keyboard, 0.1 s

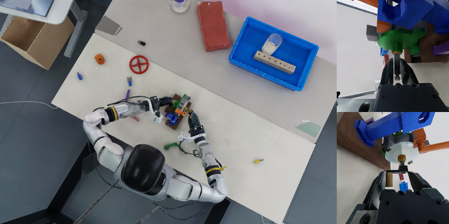R 103 1408 229, -30 18 94, 20 -95 24, 48. L 11 1391 296, 92 27 27, -20 94 -26, 12. Camera 1468, 0 98 17, 100 0 0

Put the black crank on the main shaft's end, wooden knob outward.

R> x44 L> x12
